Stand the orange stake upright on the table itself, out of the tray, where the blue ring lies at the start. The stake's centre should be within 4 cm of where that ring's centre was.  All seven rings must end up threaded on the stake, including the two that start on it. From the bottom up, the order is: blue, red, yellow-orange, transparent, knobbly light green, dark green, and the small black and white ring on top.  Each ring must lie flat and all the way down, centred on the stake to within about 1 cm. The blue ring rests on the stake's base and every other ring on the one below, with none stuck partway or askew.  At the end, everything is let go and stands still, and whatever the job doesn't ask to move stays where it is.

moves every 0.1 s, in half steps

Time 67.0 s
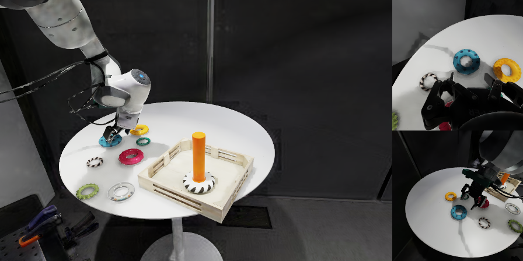C528 R416621460454583531558501582088e411484365

R507502490504498504500
R504502493
hold
hold
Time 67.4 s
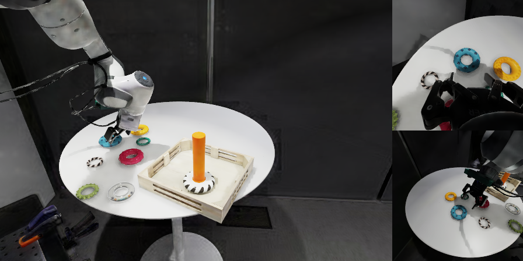C528 R417621459453582532557501582088e413484364

hold
hold
hold
hold
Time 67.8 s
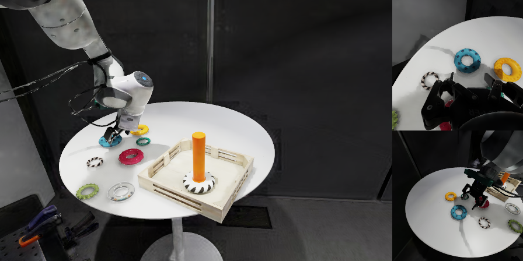C528 R416621459452582532557501582088e413484364

hold
hold
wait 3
R494514508
R488526514
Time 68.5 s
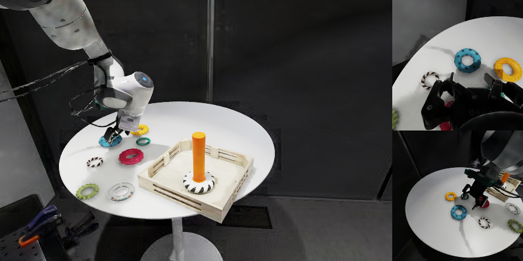C528 R416621459452582532557501582088e413484364

R484532518
R489528518
R492526521
R495522521
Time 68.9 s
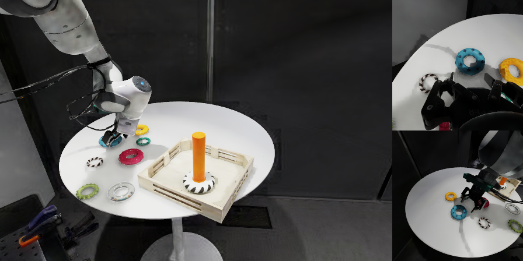C528 R414625459452582531556502583088e414486366

R496520523
R495520521
R495520521
R495518521
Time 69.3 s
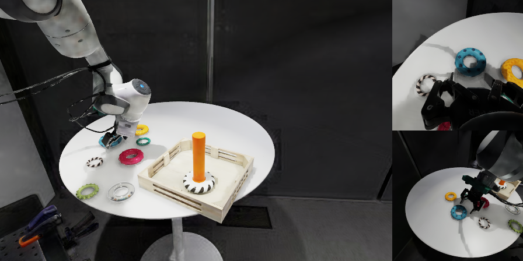C528 R413628460451582531557502582088e414488367

R494518522
R496514520
R498510518
R501506516
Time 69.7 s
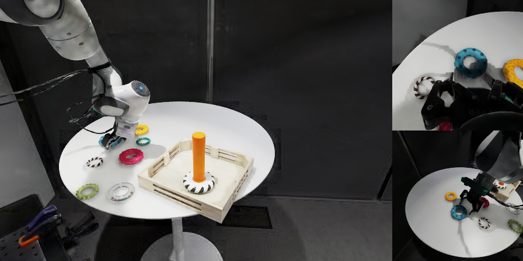C528 R412629461451582531557502582088e414489368

R502504514
R502504514
R500504511
R501504507
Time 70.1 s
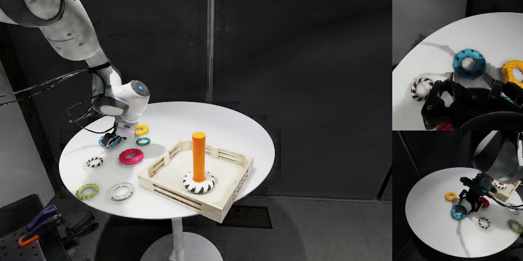C528 R411629463452582532557501582088e414490368

R503504503
R504502499
R504500499
R503498497
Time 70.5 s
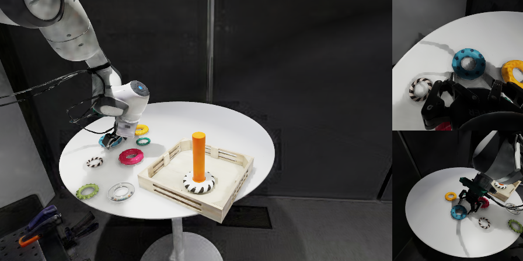C528 R412630463453582532557501582088e413491369

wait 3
R497498497
hold
hold
R493498501
R489498502
R486498505
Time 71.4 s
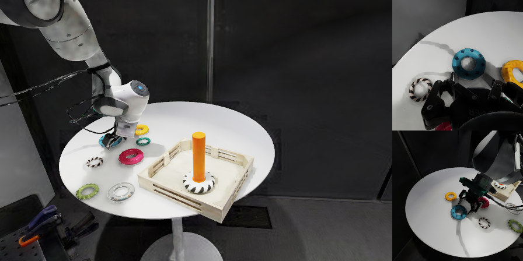C528 R411630463453582532557501582088e413491369

R484498509
R487498509
R490498510
R493500510
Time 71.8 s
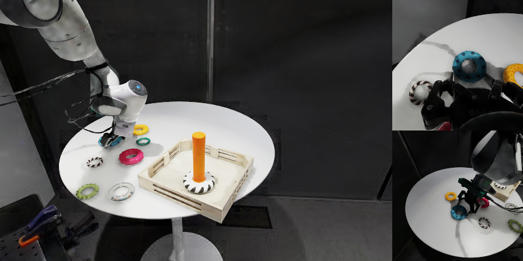C528 R409630464452582532556500583088e412491369

R494500508
R497500506
R500502506
R500502506
R500502506
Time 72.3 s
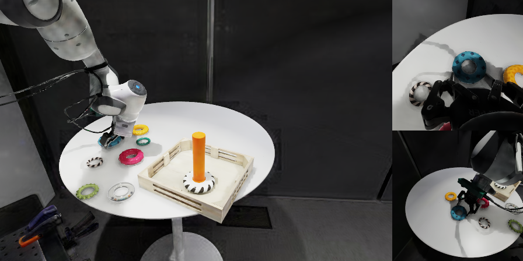C528 R409629464452582532556501583088e412491369

R500502506
R500502506
R500502503
hold
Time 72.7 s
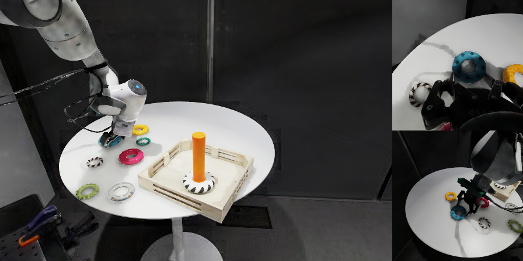C528 R409629464452582532557501582088e412491370

hold
hold
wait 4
R500500500
R500502500
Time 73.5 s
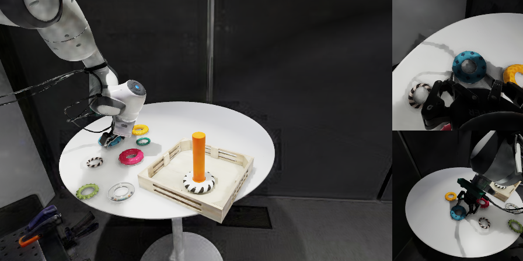C528 R409630465453582532557501582088e412491370

R500502500500500500492
R500502500500500500492
R500502500500500500492
hold
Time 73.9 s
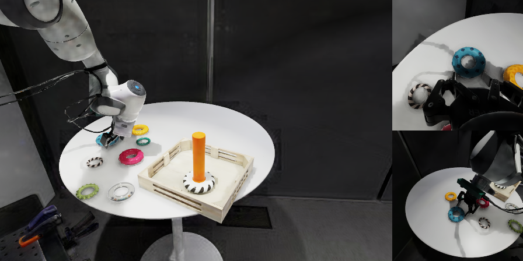C528 R409630465453582532557501582078e412491370

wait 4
R500496500
R500494497
R499492499
R497490497
R496490498
R496490498
R496492498
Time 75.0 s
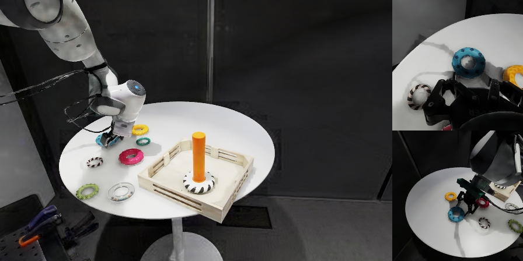C528 R408630465453582532557501582078e412491370

R496492498
R497492497
R497492497
R497492497
R499492499
R500492497
R500494497
R499494496
R499496496
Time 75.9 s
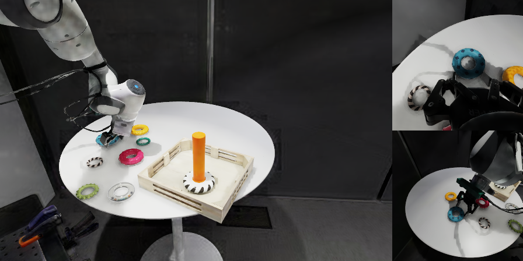C528 R408629466453582533557501582078e412491370

R497498494
R497498494
R497500491
R497500494
R497500494
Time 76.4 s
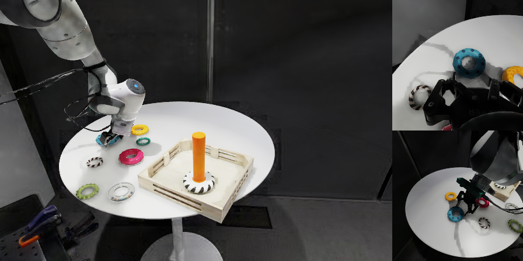C528 R408629465453582532557501582078e412490370

hold
hold
hold
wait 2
R501502501500500500495
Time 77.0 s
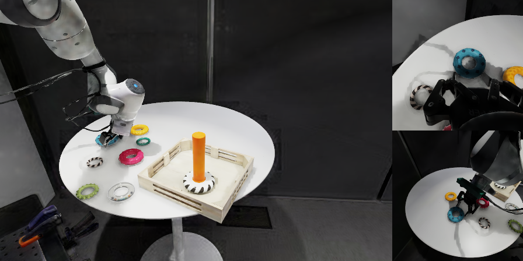C528 R407629465453582532557501582077e412490369

R503502500500500500495
hold
hold
hold
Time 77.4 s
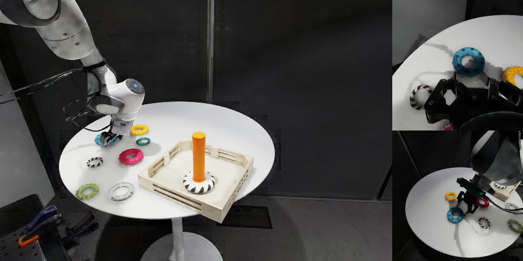C528 R408629465453582532557501582072e412490369

hold
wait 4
R499500501501500501494
R499500501501500501494
hold
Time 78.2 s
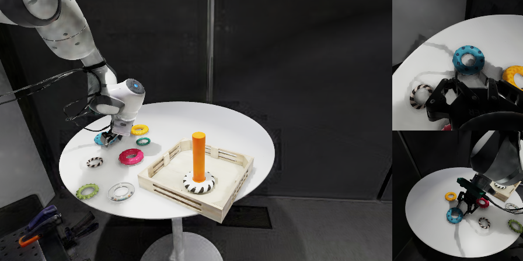C528 R408629465453582532557501582066e412490369

hold
hold
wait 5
R499500501501500501495
R499500501500500500495
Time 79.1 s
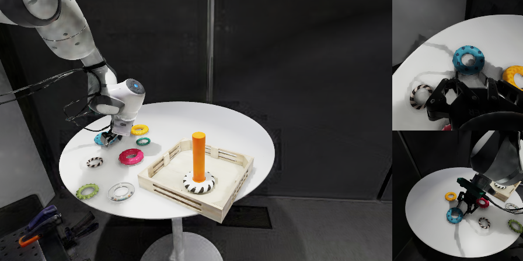C528 R408629465453582532557501582063e412490369

hold
hold
hold
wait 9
R496502504500500500527
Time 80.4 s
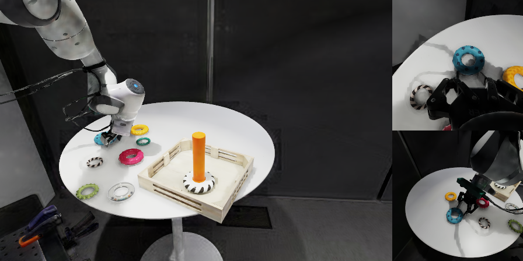C528 R408629465453582532557501582063e411490369

R493504507501500499527
R488506511501500499523
R485508514501500499513
R491510514
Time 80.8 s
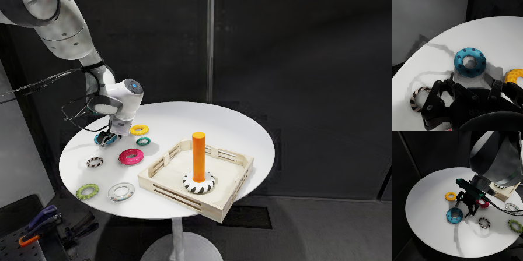C528 R405629465452582531556501583088e411490370

R492510515
R495510518
R499508517
R498508518
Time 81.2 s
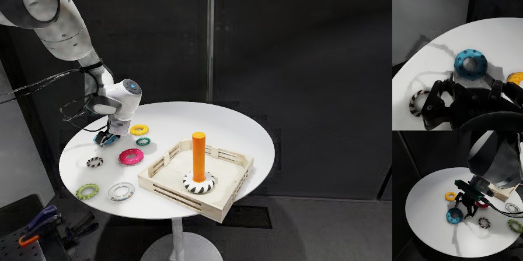C528 R403629466451582531555501583088e410491370

R498508518
R497508517
R497506517
R498506515501506499500
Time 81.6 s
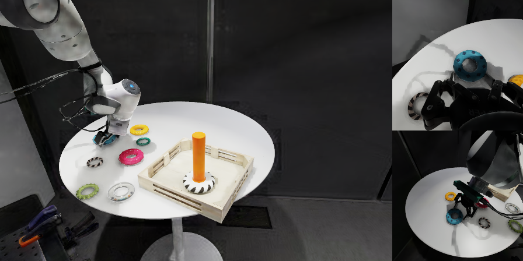C528 R402629467451582531555501584088e410491371

R501506516499506499500
R504506513499506499500
R507506513499506499500
R507506510499506499500
